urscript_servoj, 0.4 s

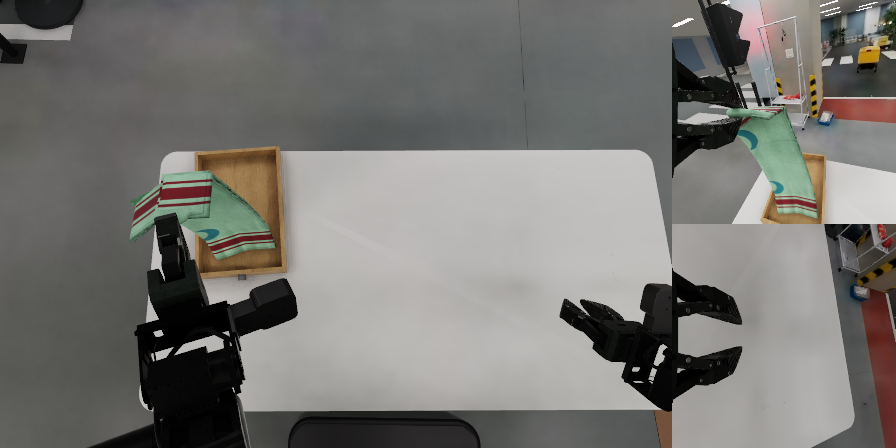R joints -34 -84 58 -118 -112 26 -32, 441 -325 123, 53 15 -84, 0 -99 -17, 35. L joints -112 74 -113 -145 -41 87 -72, 507 383 450, 79 34 -51, -52 -5 -85, 12. Camera 338 150 1099, 26 1 -97, 2 -100 0
servoj([-0.5903, -1.4663, 1.0097, -2.0586, -1.9474, 0.4501, -0.5548]) # right
rq_move(161) # right
servoj([-1.9522, 1.2910, -1.9804, -2.5281, -0.7238, 1.5175, -1.2611]) # left
rq_move(223) # left

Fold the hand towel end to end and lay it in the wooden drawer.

rq_move(159) # right
servoj([-1.6566, 1.2504, -1.7962, -2.4526, -0.7087, 1.5128, -1.1372]) # left
rq_move(255) # left
